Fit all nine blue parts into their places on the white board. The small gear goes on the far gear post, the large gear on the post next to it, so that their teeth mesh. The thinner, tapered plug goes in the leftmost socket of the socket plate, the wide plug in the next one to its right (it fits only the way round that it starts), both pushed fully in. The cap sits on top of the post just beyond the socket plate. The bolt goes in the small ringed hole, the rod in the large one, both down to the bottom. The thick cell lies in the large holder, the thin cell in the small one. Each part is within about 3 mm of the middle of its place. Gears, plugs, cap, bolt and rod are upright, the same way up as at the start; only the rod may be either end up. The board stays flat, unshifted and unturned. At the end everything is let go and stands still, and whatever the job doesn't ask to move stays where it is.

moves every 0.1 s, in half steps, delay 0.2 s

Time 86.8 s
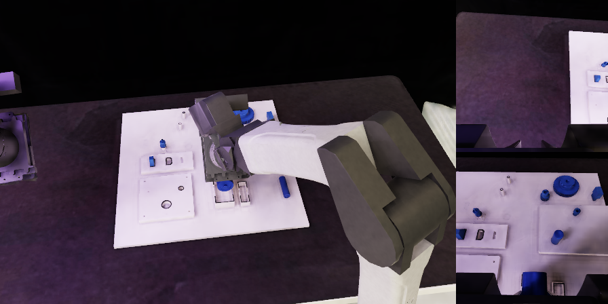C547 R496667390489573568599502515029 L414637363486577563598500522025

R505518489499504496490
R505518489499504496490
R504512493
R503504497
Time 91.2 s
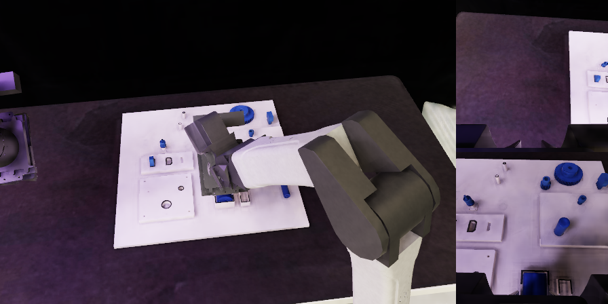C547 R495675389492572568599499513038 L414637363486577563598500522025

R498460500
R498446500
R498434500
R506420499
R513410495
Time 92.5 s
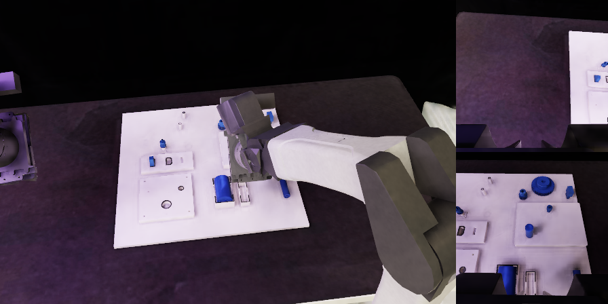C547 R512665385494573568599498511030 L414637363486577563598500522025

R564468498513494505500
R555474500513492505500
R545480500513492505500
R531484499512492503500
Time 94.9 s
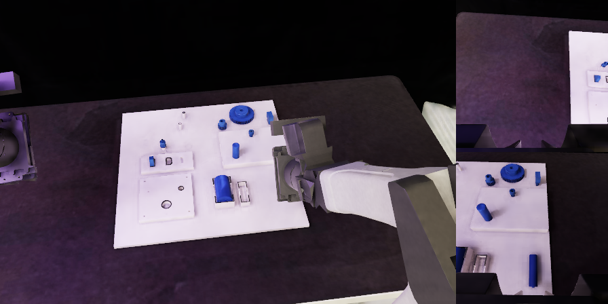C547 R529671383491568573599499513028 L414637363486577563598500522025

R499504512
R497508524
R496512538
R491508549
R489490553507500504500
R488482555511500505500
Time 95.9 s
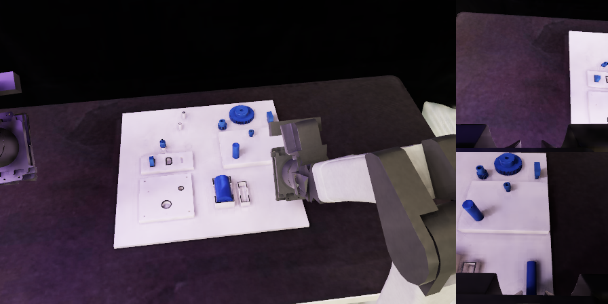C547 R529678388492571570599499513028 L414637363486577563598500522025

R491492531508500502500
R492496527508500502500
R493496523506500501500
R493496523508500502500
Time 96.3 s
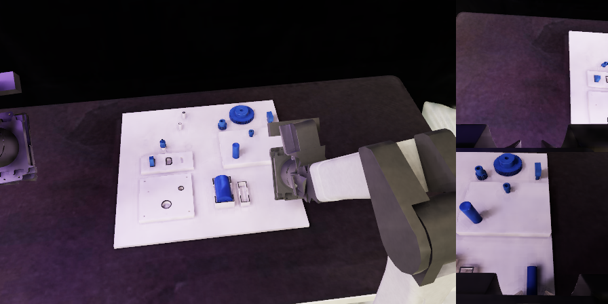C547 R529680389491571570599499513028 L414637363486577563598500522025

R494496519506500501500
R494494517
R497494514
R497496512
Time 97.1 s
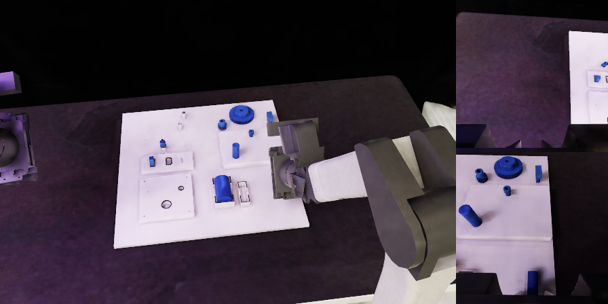C547 R528680391491569572599499513028 L414637363486577563598500522025

R498496510
R498496508
R499496506
R499496504
R500496502
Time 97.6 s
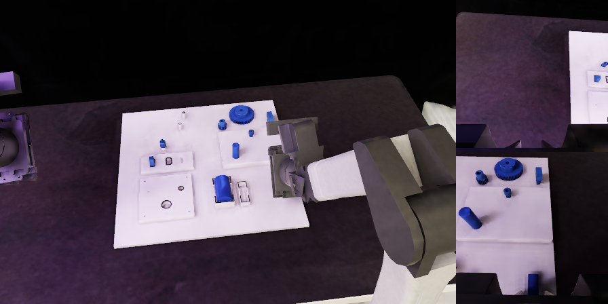C547 R528680392491569572599499513028 L414637363486577563598500522025

R500496500
hold
hold
R500498500500500500473
R500498500500500500473
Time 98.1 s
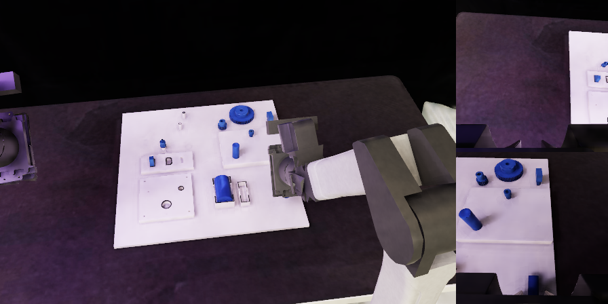C547 R528680392491569572599499513028 L414637363486577563598500522025

R500498500500500500486
R500498500500500500490
R500498500500500500490
R500498500500500500490
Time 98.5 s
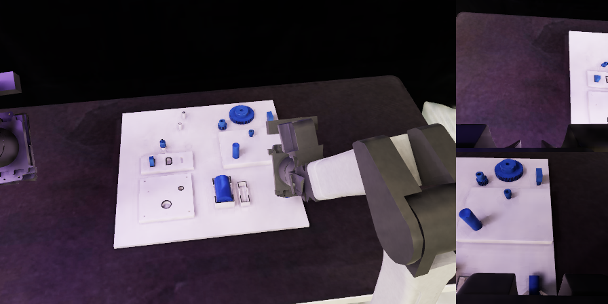C547 R528680392491568572599499513011 L414637363486577563598500522025

R500484500
R500472498
R497446497
R496424491
R471414483
R448418476494500501490
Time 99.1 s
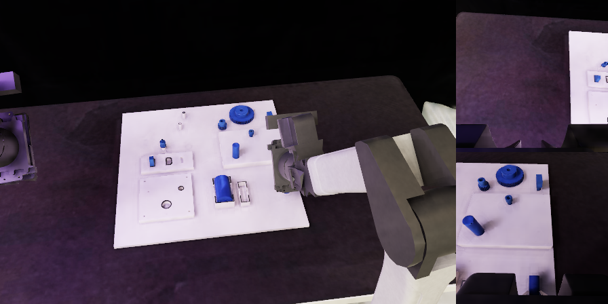C547 R527674394491568573599499513011 L414637363486577563598500522025

R426456463488502499490
R420490454484504497490
R447514454483510494490
R464528459483512494490
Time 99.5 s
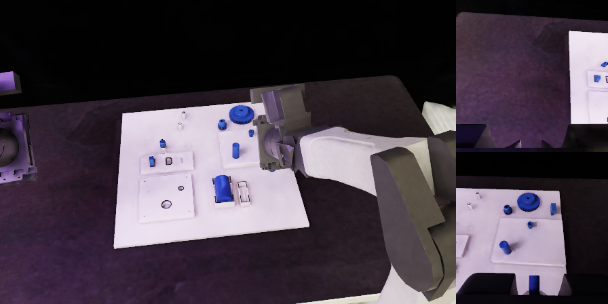C547 R515661394485565574598502518011 L414637363486577563598500522025

R476536470485514493490
R487536477487512493490
R494544478489510494490
R503544484493508494490
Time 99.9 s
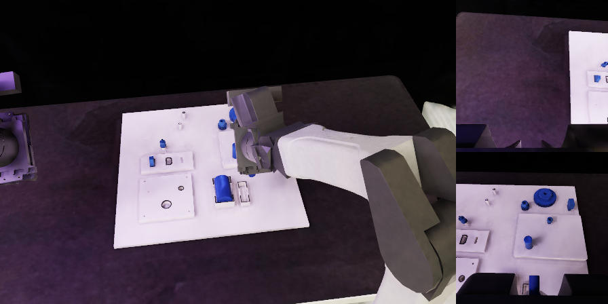C547 R508663391486568572599502516011 L414637363486577563598500522025

R507542487493508494490
R503544486495506495490
R501544486497506495490
R501540486497506495490
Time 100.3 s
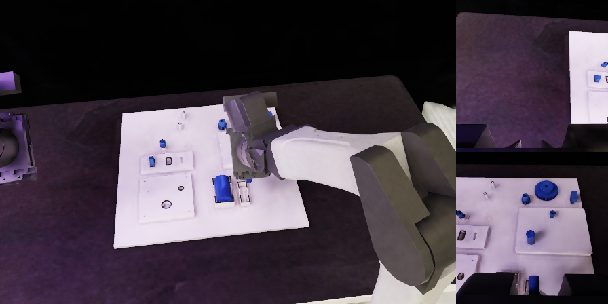C547 R507665390488570570599502515011 L414637363486577563598500522025

R501540484497506495490
R501542484497504495490
R501540484497504495490
R501542484497504495490
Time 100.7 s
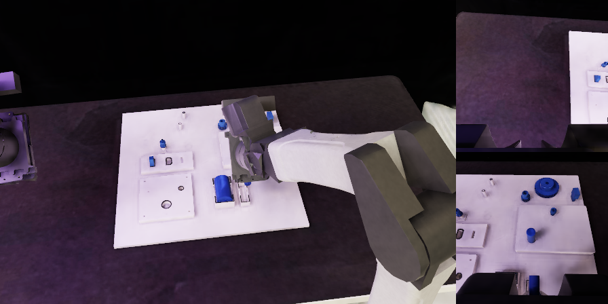C547 R507667390489570571599502514011 L414637363486577563598500522025

R499544484497504495490
R501540484497504495490
R501536484497504495490
R503530486497506495490
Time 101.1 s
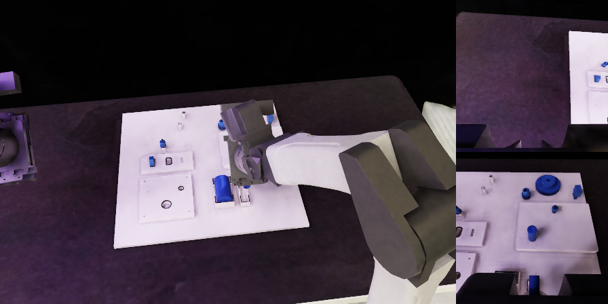C547 R506670390489570570599501515011 L414637363486577563598500522025

R505528487498506498490
R505528487497504495490
R505528485497504495490
R505524487497504495490
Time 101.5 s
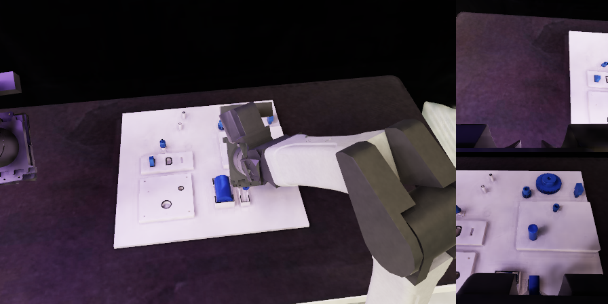C547 R506670390489570571599501514011 L414637363486577563598500522025

R504516491
R502504498
hold
hold
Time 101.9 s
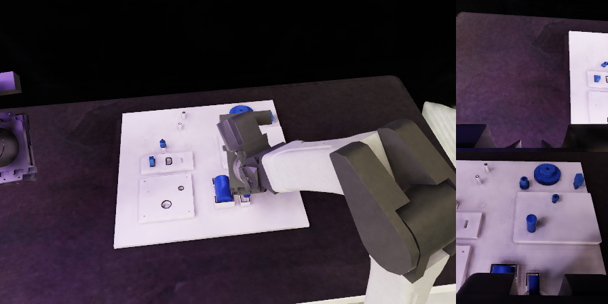C547 R507674388492571569599499513011 L414637363486577563598500522025

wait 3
R498502500
R496504499
R495506497500498502490
R493510496
R495514495
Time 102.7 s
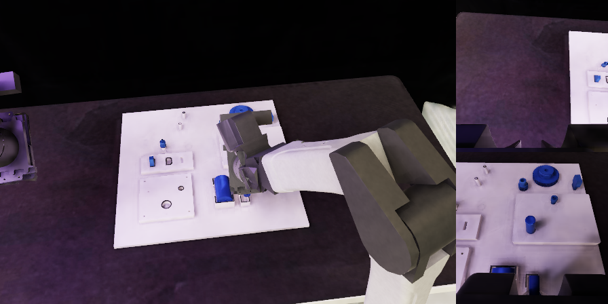C547 R507673388492571570599500512011 L414637363486577563598500522025

R495514495
R497516495
R497514497
R497514497
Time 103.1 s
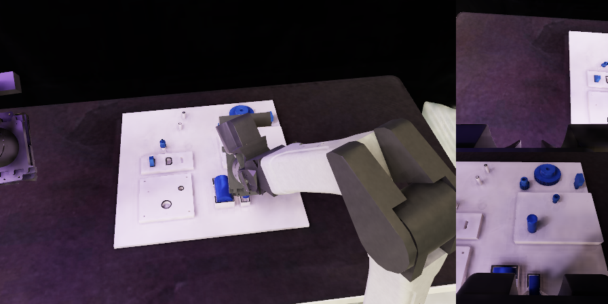C547 R506675388491571570599500512011 L414637363486577563598500522025

R497514495
R498512498
R498512498
R498510500
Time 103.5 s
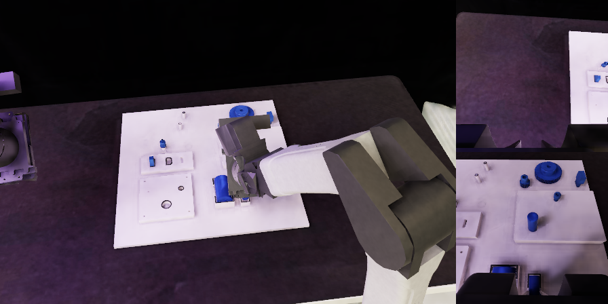C547 R506676388491571570599500512011 L414637363486577563598500522025

R498508500
R498508498
R498510498
R498508498
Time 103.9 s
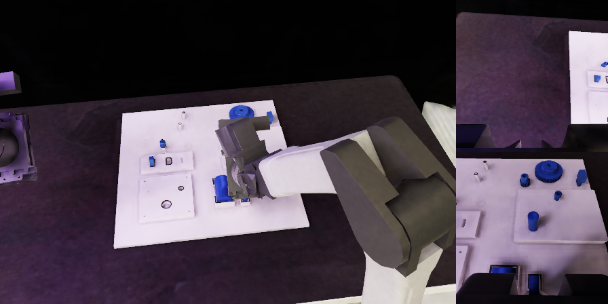C547 R506677388491571570599500512011 L414637363486577563598500522025

R501508496
R501506496
R499506496
R499506496
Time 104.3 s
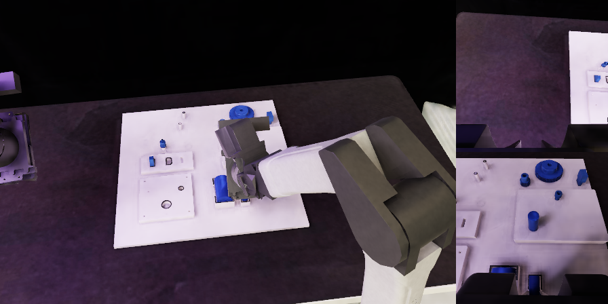C547 R506677388491571570599500512011 L414637363486577563598500522025

R501506496
R498504498
R498504498
R500504498
R498504498
R498504498
R498504498
R498504498
R498504498
R500504498
hold
R498502498498498500514
R500500498498498500511
R500498498498498500510
R502496498
R502486498
R500480498
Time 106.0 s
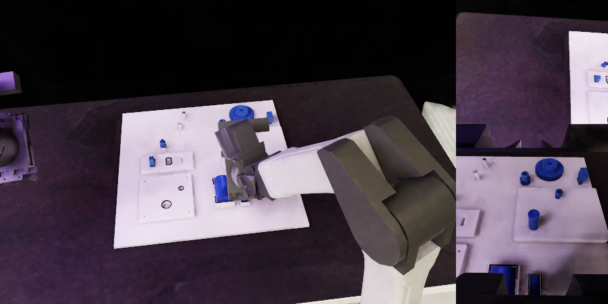C547 R506678388491571570599500513020 L414637363486577563598500522025

R500470498
R500458498
R500446498
R498430502
R496402518505496503500
R498382528507496504500
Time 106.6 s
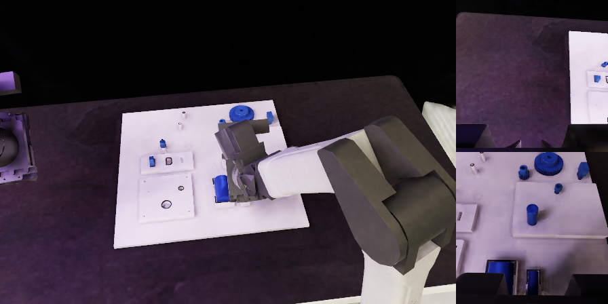C547 R507678387493573567599498513021 L414637363486577563598500522025

R507384553507492504500
R518398569505490503500
R528424561502490500500
R533454564497488495508
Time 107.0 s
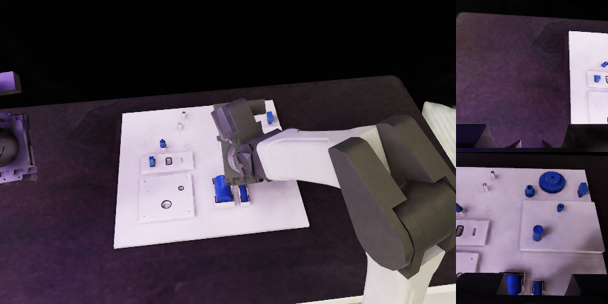C547 R504666394489571570599501515021 L414637363486577563598500522025

R529482564492484492508
R523496554490484492505
R530492560491484494500
R529482566495482495500
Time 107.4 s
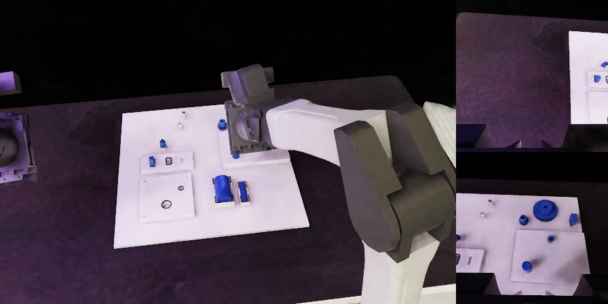C547 R508663406487570570598501518029 L414637363486577563598500522025

R522474560497484497500
R523476554498486498500
R521480544497486495500
R519484535495488495500
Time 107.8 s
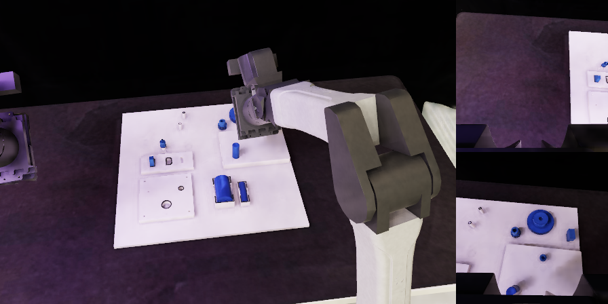C547 R511663416483571568597501523029 L414637363486577563598500522025

R517496524495490495500
R517502514497494497500
R517506508497494497500
R516502510
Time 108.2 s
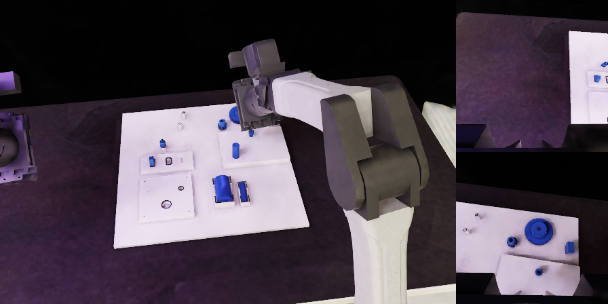C547 R511664421481572566596500527029 L414637363486577563598500522025

R516498510
R516496510
R514498511
R514502511
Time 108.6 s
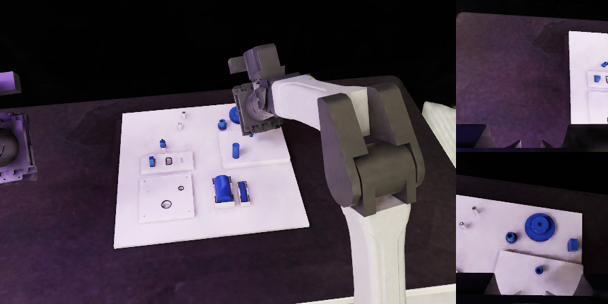C547 R512667421481574564596500529029 L414637363486577563598500522025

R514504509
R515500507
R516496510
R514490511
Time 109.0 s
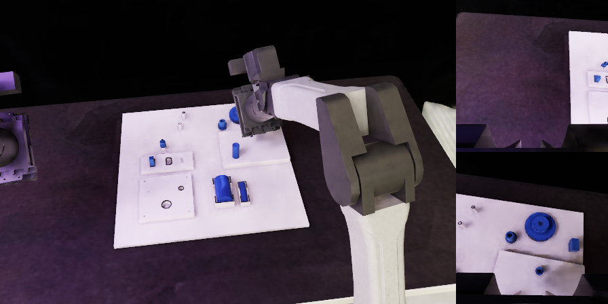C547 R512669421481574564596500529029 L414637363486577563598500522025

R514490511
R514490509
R514490509
R508490508
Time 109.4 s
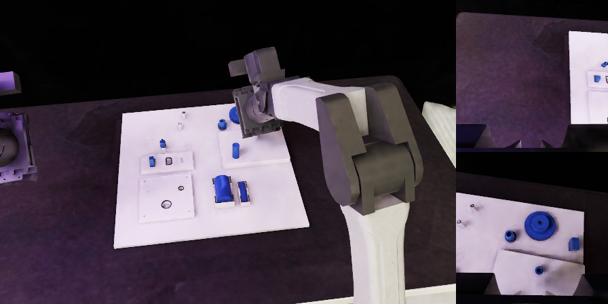C547 R512669421481574564596500529029 L414637363486577563598500522025

R501490504
R497490503
R495490503
R495492503
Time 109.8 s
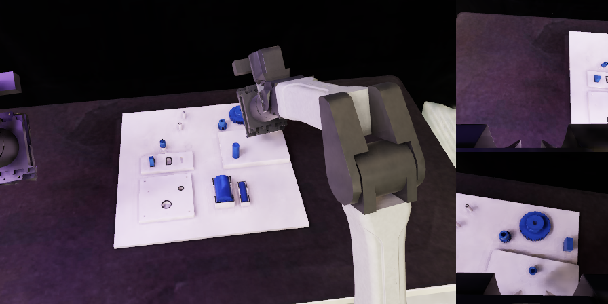C547 R514669422481574565596499529029 L414637363486577563598500522025

R495492503
R497492503
R497492503
R497492503
R497492503
R499492504
R500492502
R500496502
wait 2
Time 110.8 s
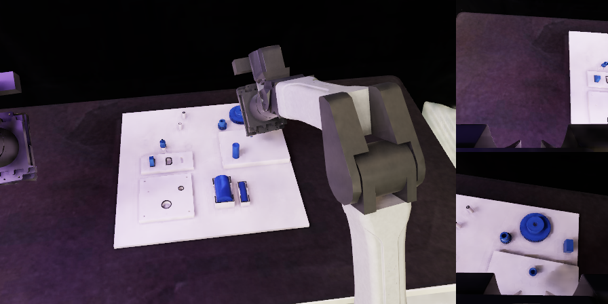C547 R514668422481573565596499529029 L414637363486577563598500522025

R495504511
R491510525
R487518530
R491536525
R495546511492502498500
R497546503492502498500
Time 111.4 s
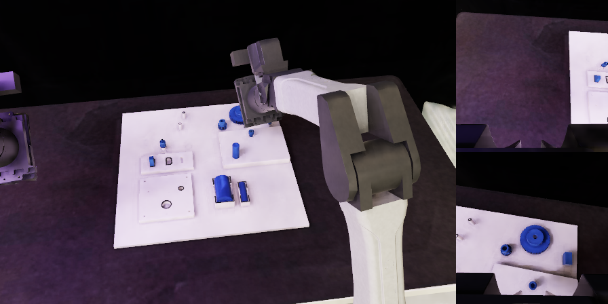C547 R512666428480571568596499529029 L414637363486577563598500522025

R497540503
R497532503
R497530503
R497530503
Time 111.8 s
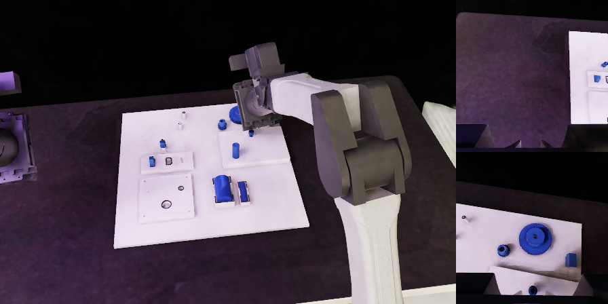C547 R512671428480572566596499529029 L414637363486577563598500522025

R498532502
R500536500
R500534498
R501532496
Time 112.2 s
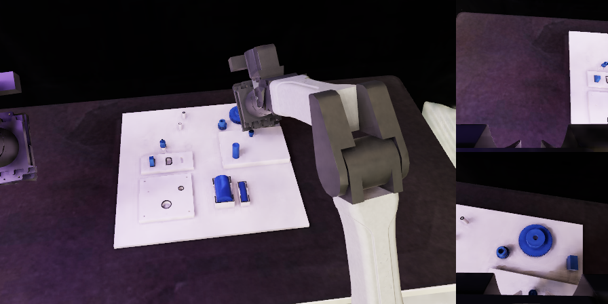C547 R511671429480572567596499529029 L414637363486577563598500522025

R501532494
R502532492
R502530490494500499500
R502522490
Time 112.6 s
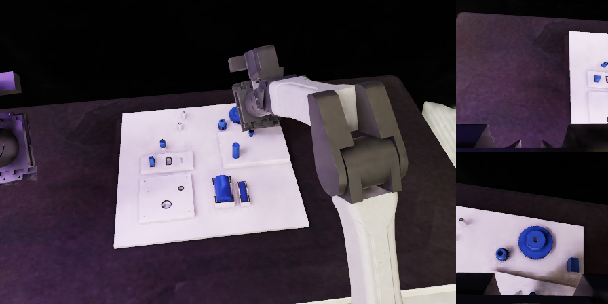C547 R511673430480572567596499529029 L414637363486577563598500522025

R502514492
R502510492
R501508494
R501506494
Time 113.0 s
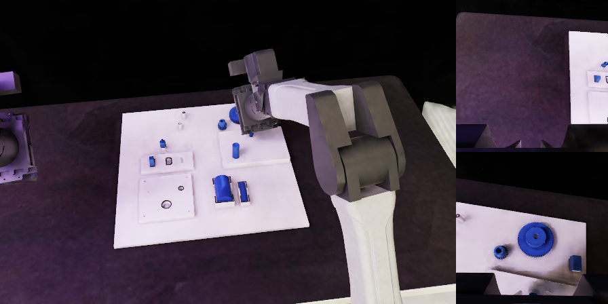C547 R511675429480572566596499529029 L414637363486577563598500522025

R501502496
R500502498
hold
hold
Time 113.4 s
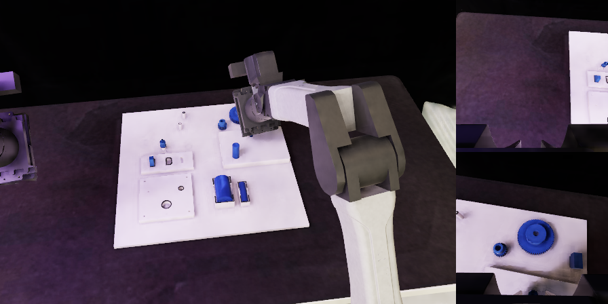C547 R512676429481573565596499529029 L414637363486577563598500522025

hold
R498498500500500500471
R498498500500500500471
R498498500500500500486
R500498500500500500491
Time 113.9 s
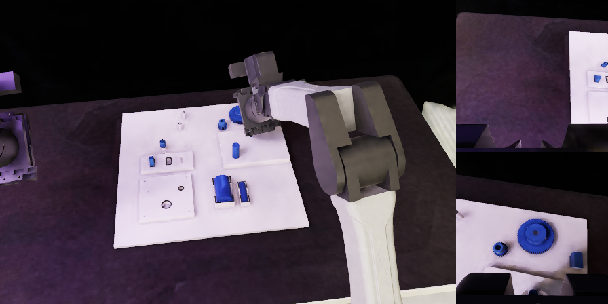C547 R512676429480573565596500529010 L414637363486577563598500522025

R500498500500500500491
R500498500500500500491
R500486500
R500474500
R500460500
R500448500
R500432500
R500418500
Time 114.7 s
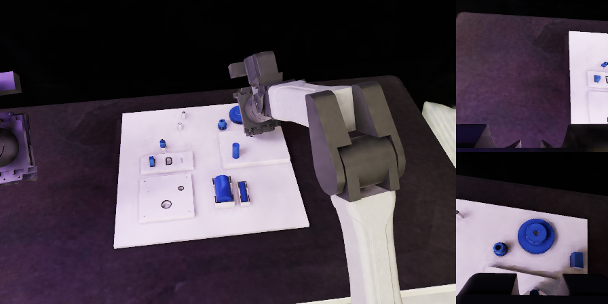C547 R512675429481573565596500529010 L414637363486577563598500522025

R490400490500498498491
R482384480500494498491
R460390459498488498491
R444400439497482497491
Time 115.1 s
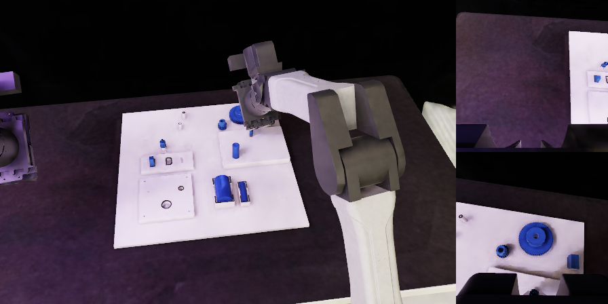C547 R511670429481575563596500529010 L414637363486577563598500522025

R437412431497480495491
R436426427495478495491
R440434430495478495491
R442438428495478495491
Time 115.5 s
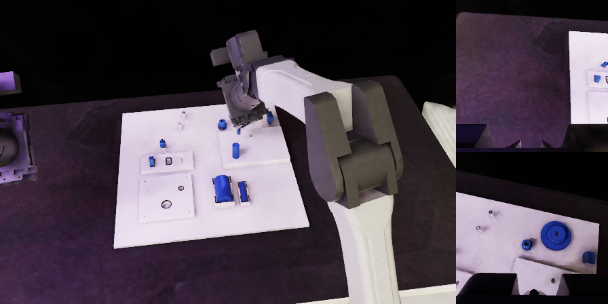C547 R501664420477578558593500538010 L414637363486577563598500522025

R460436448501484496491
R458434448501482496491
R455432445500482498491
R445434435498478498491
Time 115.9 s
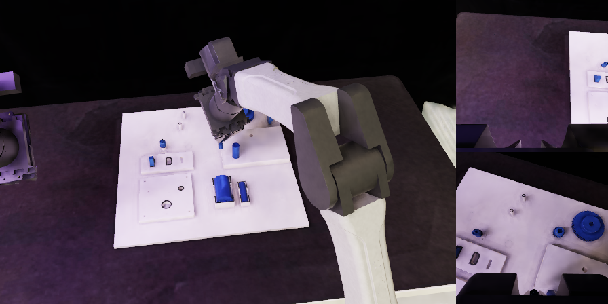C547 R492665411474583550589500546010 L414637363486577563598500522025

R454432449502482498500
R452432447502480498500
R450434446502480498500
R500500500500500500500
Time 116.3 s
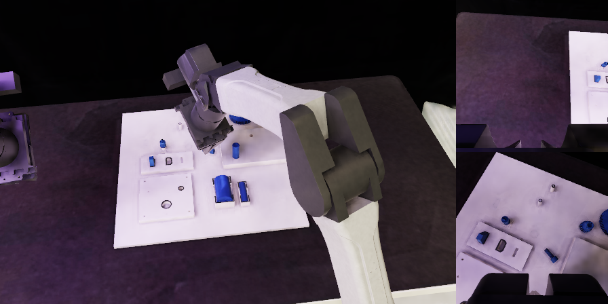C547 R484665403473586544585500553000 L414637363486577563598500522025

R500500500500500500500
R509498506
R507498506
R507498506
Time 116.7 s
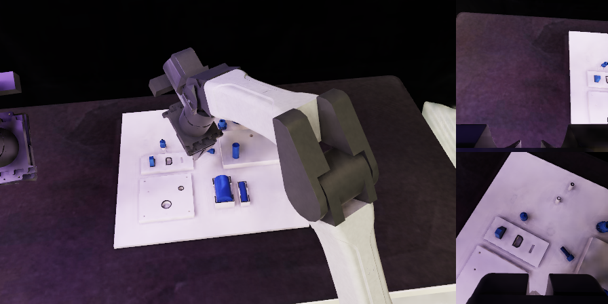C547 R481665400472586542583500556000 L414637363486577563598500522025

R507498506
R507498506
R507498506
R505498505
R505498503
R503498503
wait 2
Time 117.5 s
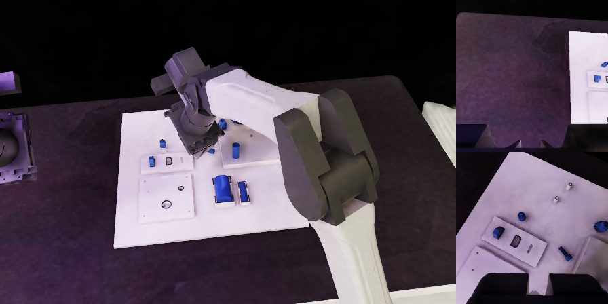C547 R482665400472586542583500556000 L414637363486577563598500522025

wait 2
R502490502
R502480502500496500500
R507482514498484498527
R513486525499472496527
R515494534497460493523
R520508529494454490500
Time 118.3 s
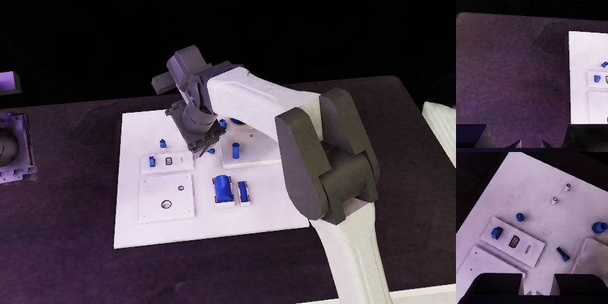C547 R482663403470586542581499559026 L414637363486577563598500522025

R522516521492448490500
R521518515490446492500
R520514512491444494500
R518510512495446497500
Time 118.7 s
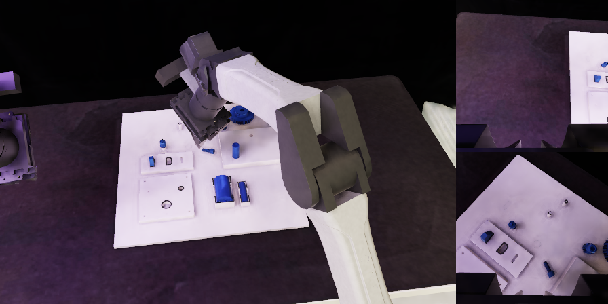C547 R486665411465586536568497573028 L414637363486577563598500522025

R514506501494458499500
R511506498494462499500
R505506497496466501500
R504504499496468501500
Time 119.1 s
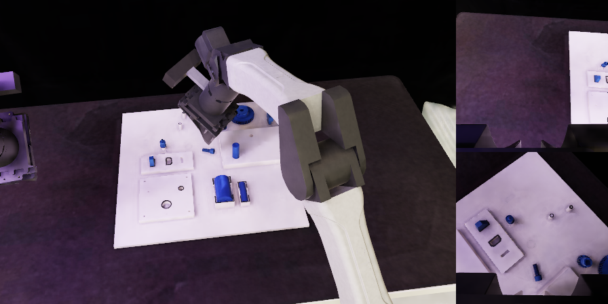C547 R489666415459587528552497585028 L414637363486577563598500522025

R507506497496472501500
R505504497496478501500
R505506495496480501500
R503508497496480501500
